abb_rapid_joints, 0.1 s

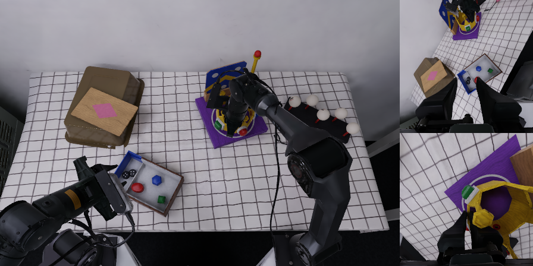R joints 26 117 -92 0 67 -48, 371 -116 93, 1 1 -100, 96 -29 1, 5. L joints -34 35 -42 -1 58 32, 157 188 253, 55 -36 -76, -81 -47 -36, 38. Camera 0 3 850, 41 -2 -91, -1 -100 1
T_ROB_R: MoveAbsJ [26.0,116.7,-91.7,0.4,66.6,-47.6], vmax, fine, tool0;
T_ROB_R: g_MoveTo 4.8;
T_ROB_L: MoveAbsJ [-34.3,35.5,-41.9,-0.7,58.2,31.8], vmax, fine, tool0;
T_ROB_L: g_MoveTo 38.3;

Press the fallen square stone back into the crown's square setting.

T_ROB_R: MoveAbsJ [26.1,117.9,-91.9,0.5,66.2,-47.2], vmax, fine, tool0;
T_ROB_R: g_MoveTo 0.0;
